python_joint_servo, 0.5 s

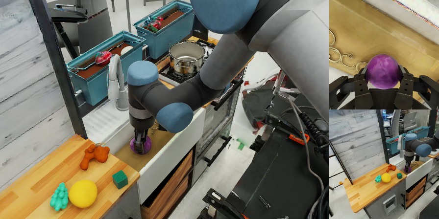R joints -191 -26 91 -160 -89 136, 676 9 -63, 8 0 -100, -54 84 -4, 49. Camera 241 406 660, 46 -54 -70, -76 -65 0
arm.servo_j([-3.333, -0.448, 1.597, -2.801, -1.557, 2.380])
arm.gripper.move(0.049)

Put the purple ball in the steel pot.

arm.servo_j([-3.336, -0.517, 1.636, -2.778, -1.554, 2.381])
arm.gripper.move(0.008)
